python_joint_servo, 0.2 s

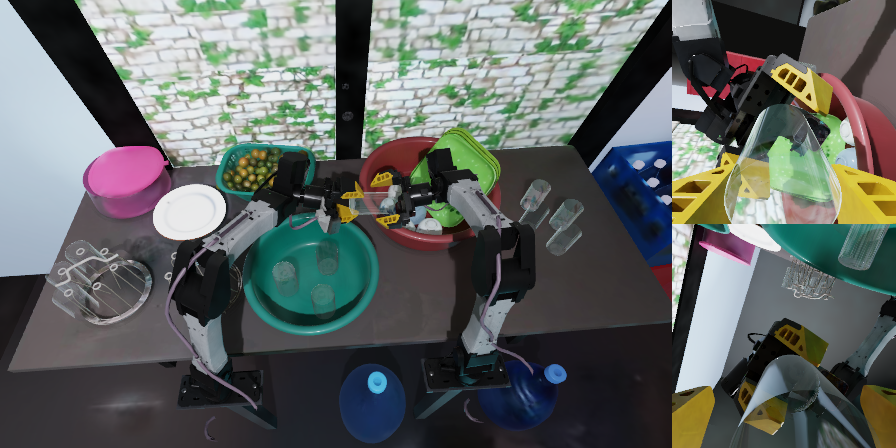R joints 4 105 85 -45 -77 94, 372 -118 261, 2 98 -19, -93 -5 -36, 87. L joints -29 110 90 -9 64 101, 357 -61 280, -10 -97 -22, -23 23 -94, 52. Camera -197 4 995, 57 -1 -82, -6 -100 -3
right.servo_j([0.078, 1.826, 1.491, -0.792, -1.350, 1.648])
right.gripper.move(0.087)
left.servo_j([-0.510, 1.919, 1.578, -0.154, 1.113, 1.760])
left.gripper.move(0.052)

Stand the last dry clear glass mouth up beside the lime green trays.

right.servo_j([0.076, 1.806, 1.476, -0.814, -1.336, 1.647])
right.gripper.move(0.086)
left.gripper.move(0.012)
